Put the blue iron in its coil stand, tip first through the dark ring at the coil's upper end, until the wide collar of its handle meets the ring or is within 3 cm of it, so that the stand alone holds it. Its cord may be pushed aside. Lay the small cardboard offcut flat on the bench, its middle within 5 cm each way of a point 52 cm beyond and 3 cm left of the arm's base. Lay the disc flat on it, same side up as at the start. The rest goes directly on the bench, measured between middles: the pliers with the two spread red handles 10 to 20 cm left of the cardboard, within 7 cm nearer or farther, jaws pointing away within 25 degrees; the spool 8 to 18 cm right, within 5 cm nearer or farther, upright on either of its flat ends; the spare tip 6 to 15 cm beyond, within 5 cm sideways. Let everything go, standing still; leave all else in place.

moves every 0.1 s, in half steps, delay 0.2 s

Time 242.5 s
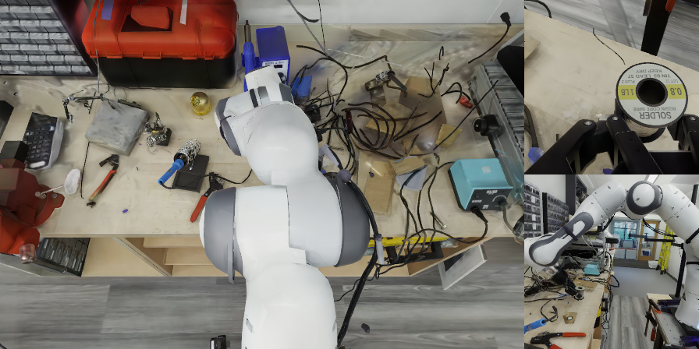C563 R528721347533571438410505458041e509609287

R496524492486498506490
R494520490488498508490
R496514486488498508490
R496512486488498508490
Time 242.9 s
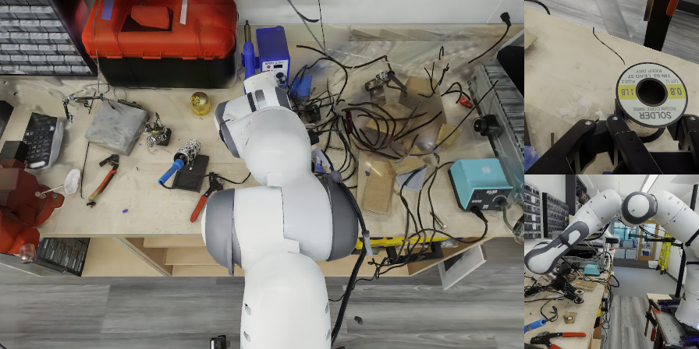C563 R528726347534569436410505458041e508616289

R494512484488498508490
R494516484490498508490
R494516484490498508490
R494512484490498508490
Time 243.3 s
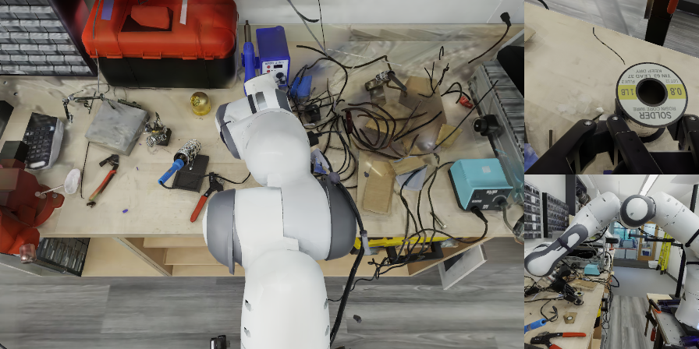C563 R528728347534569435409505458041e508618290

R494508486490498508490
R494504486490498508490
R494502486490498508490
R494500486490498508490
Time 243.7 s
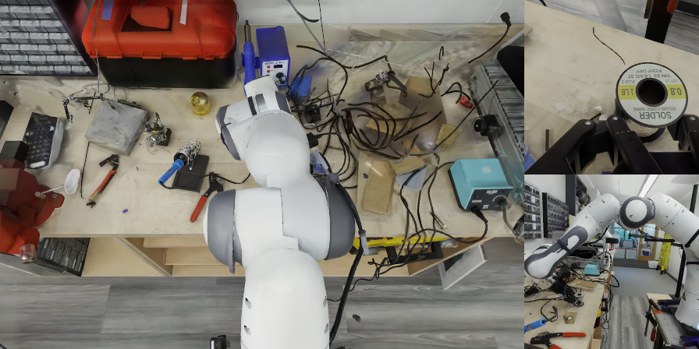C563 R528729347534568435409505458041e508619290

R494500484490498508490
R494500486492498508490
R494502490494498508490
R494500494496500506490
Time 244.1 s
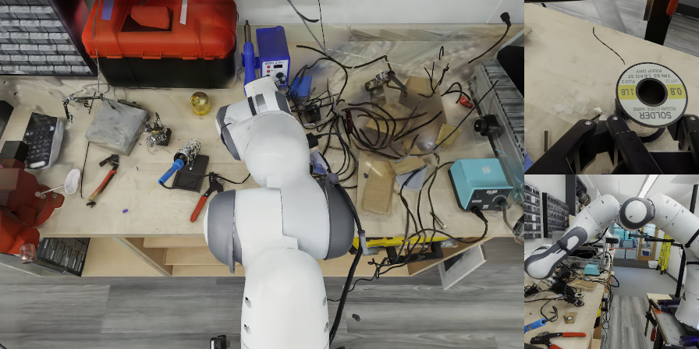C563 R529729346534567434410503457041e508620291

R494500496
R496500498
hold
hold
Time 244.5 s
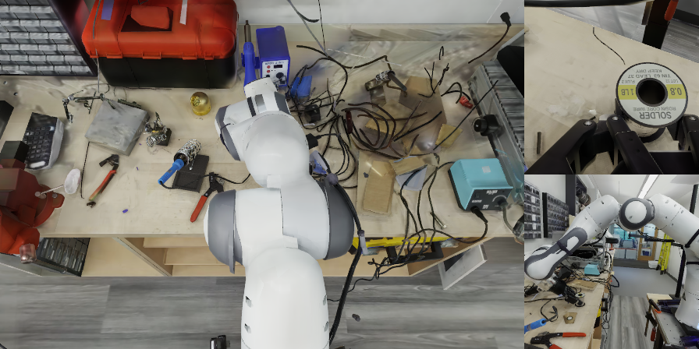C563 R528729346533566433410501456041e508620291

hold
hold
R496500500500500500540
R496500500500500500540
